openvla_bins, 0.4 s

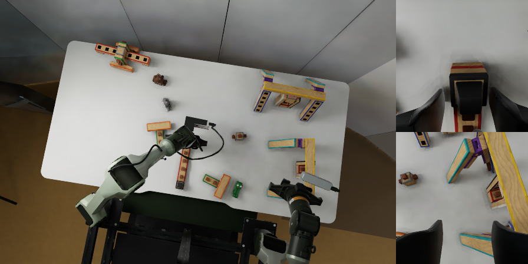R 308 166 1041, 13 -33 93, 95 30 -2, 45. L -43 39 1284, 0 11 99, 99 17 -2, 50. Camera 1295, 0 -11 -99

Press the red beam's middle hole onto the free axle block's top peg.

128 128 128 128 128 128 118 128 128 128 128 128 128 16
